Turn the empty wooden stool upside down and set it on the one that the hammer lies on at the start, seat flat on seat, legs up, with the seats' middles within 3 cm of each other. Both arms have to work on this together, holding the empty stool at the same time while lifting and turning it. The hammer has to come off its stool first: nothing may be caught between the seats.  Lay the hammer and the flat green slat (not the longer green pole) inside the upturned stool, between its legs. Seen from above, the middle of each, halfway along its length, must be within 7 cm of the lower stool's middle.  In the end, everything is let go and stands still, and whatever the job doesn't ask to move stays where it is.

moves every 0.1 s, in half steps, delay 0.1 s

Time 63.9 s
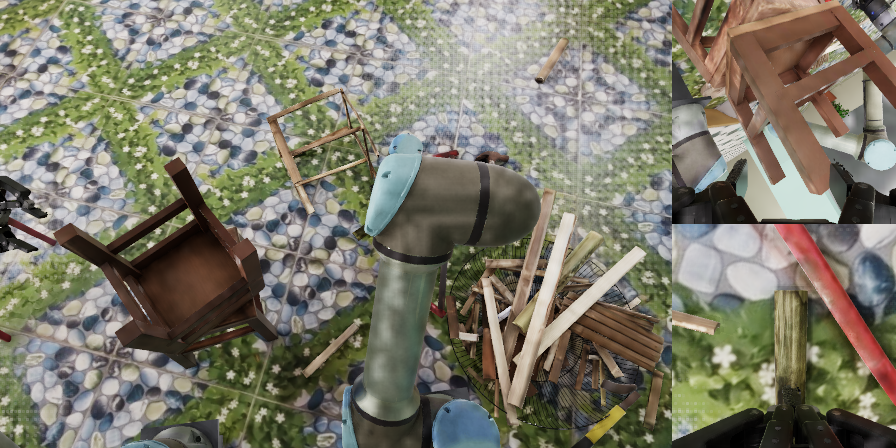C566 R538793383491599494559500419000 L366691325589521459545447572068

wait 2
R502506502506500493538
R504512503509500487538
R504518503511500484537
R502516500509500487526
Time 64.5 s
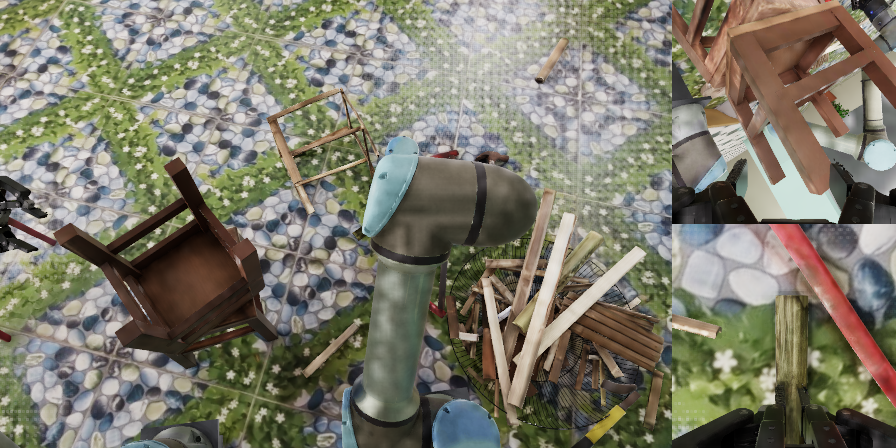C566 R539794383496600497559500419018 L366691325589521459545447572068

R500516500503500495513
R498514498
R498514498
R500512500
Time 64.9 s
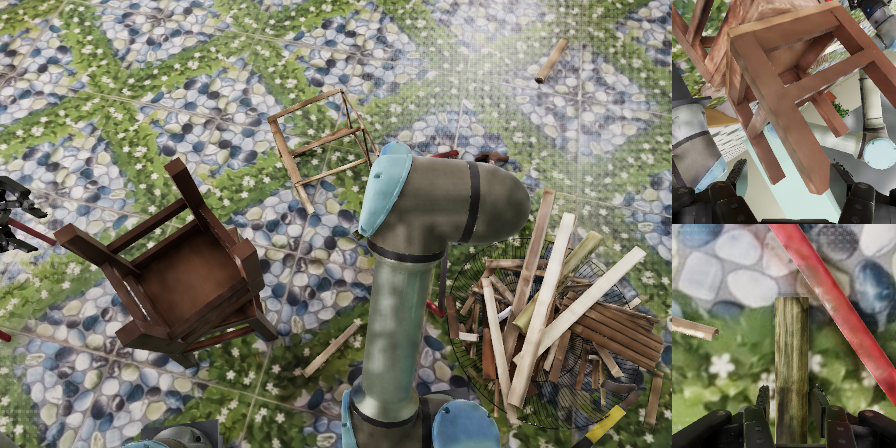C566 R539796383500600500559500419038 L366691325589521459545447572068

R500512500
R500512500
R500508500
R500508500
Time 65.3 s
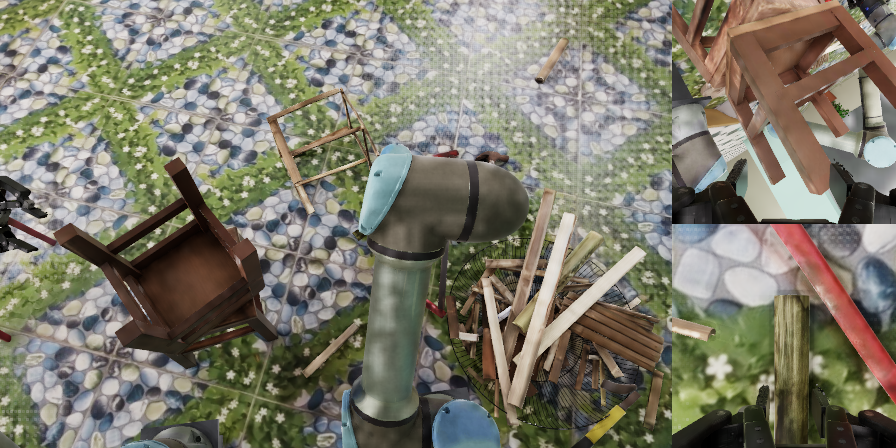C566 R539798383500600500559500419038 L366691325589521459545447572068

R500508500
R500508500
R500508502
R502506502
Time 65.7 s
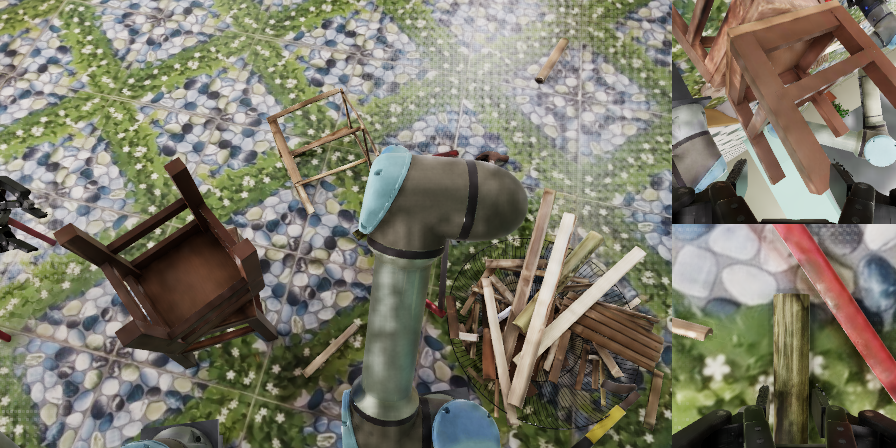C566 R539799383500600500559500419038 L366691325589521459545447572068

R502508502
R500506500
R500508500
R500506500
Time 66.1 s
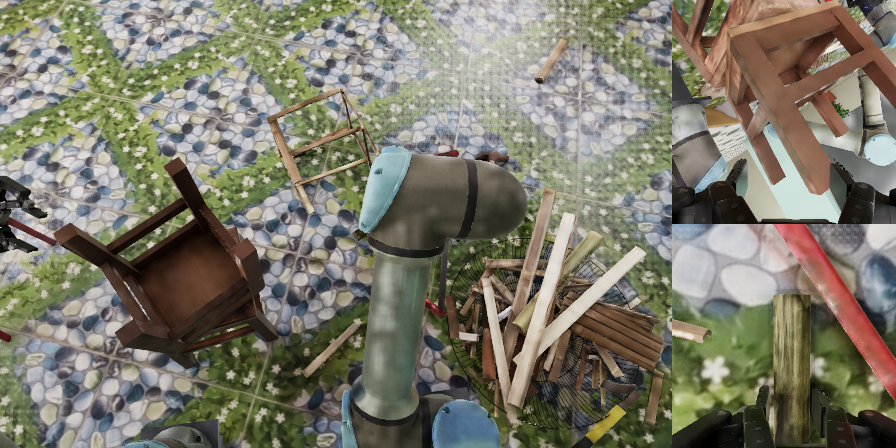C566 R539800383500600500559500419038 L366691325589521459545447572068

R500508500
R500506500
R500506500
R500506500
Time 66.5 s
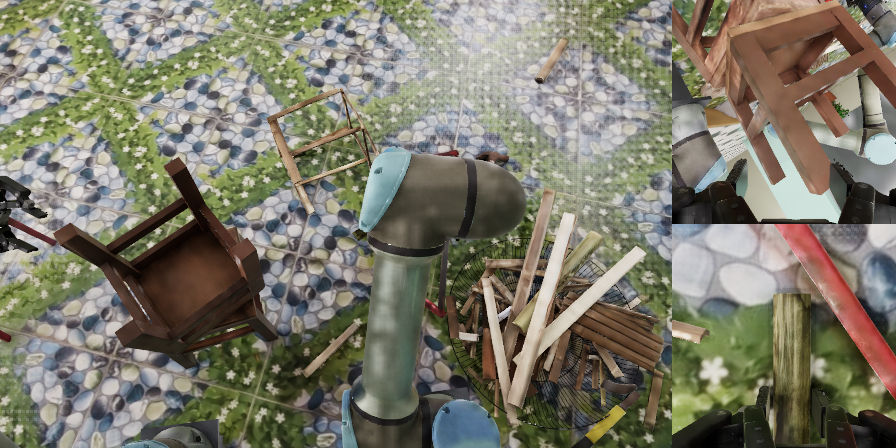C566 R539801383500600500559500419038 L366691325589521459545447572068

R500506500
R500504500
hold
hold
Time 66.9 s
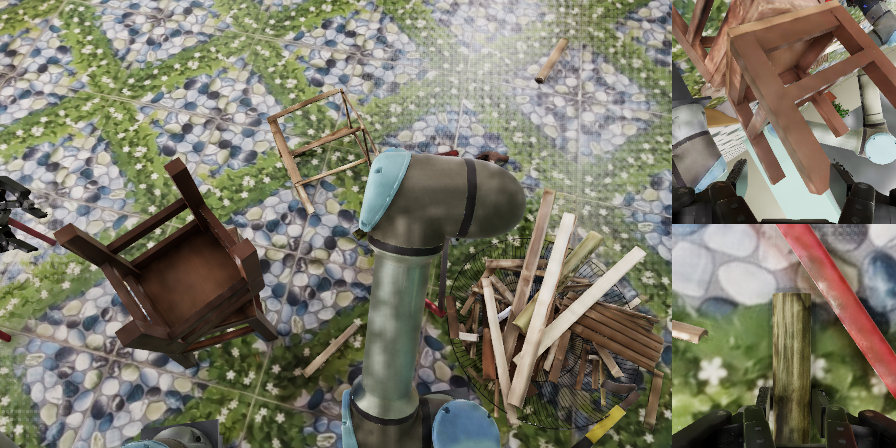C566 R539801383500600500559500419038 L366691325589521459545447572068

hold
R500502500500500498485
R500500500500500498485
R500500500500500500485
R498500498500500500493
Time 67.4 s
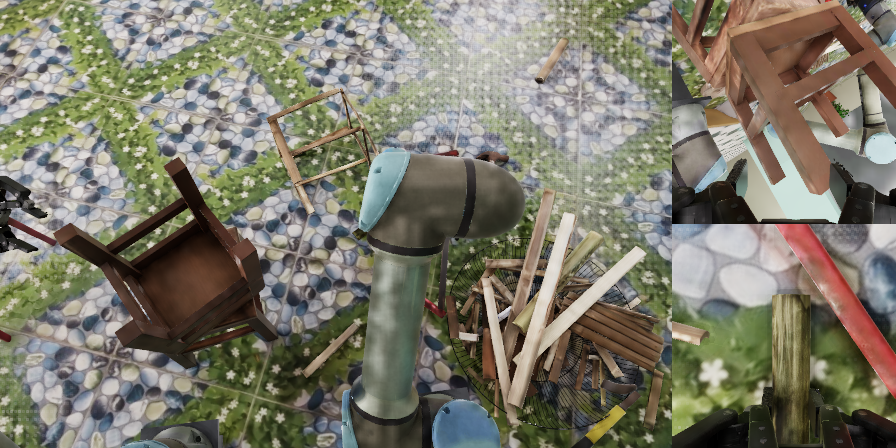C566 R539801383500600500559500419031 L366691325589521459545447572068

R498502498500500500493
R498500498500500500493
hold
hold
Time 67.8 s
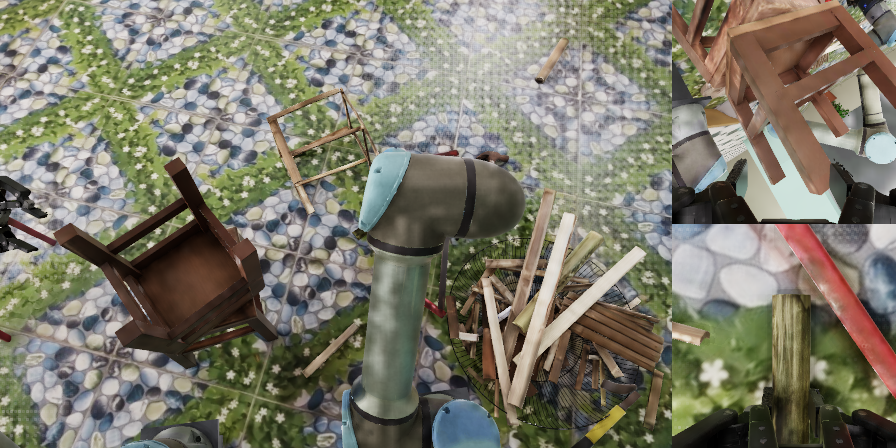C566 R539801383500600500559500419031 L366691325589521459545447572068

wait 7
R500496498
R500492498
R500490500
R500492502
R500494502
R500496502
